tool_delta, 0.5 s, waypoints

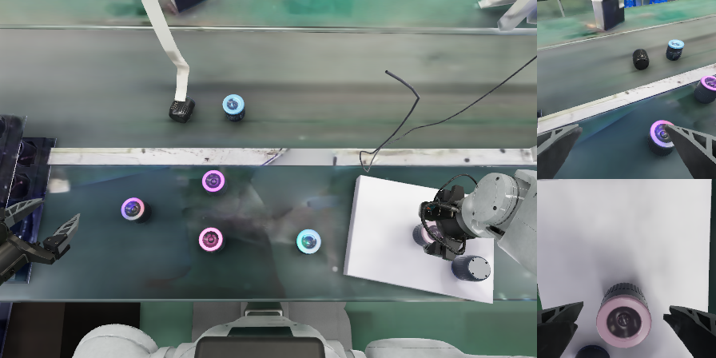R 366 717 86, -3 100 0, 30 1 95, 78. L -423 644 112, 28 59 76, 93 3 -37, 79. Camera 847, 0 96 27, 100 0 0

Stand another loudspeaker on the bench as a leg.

R482499496499497506501
